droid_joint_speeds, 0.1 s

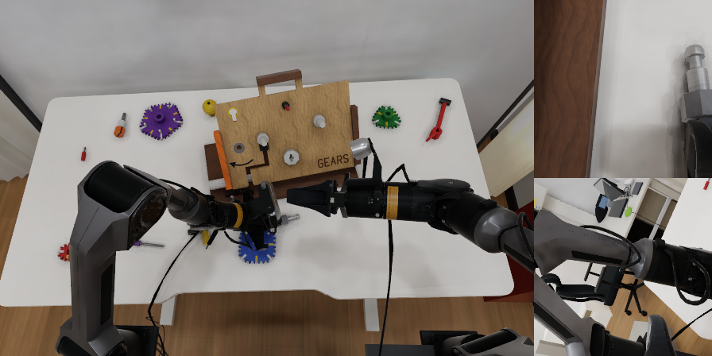R joints 19 85 -35 -77 -63 108, 234 -24 320, 13 97 -20, 39 -23 -89, 39. L joints -29 130 -47 57 -32 -13, 286 26 21, 17 -62 -77, -96 -27 0, 9. Camera 14 -10 873, 41 6 -91, 2 -100 -6

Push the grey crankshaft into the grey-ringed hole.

[0.00, 0.00, 0.00, 0.00, 0.00, 0.00, 0.60, 0.01, -0.51, 0.16, 0.44, 0.26, -0.61, 1.00]
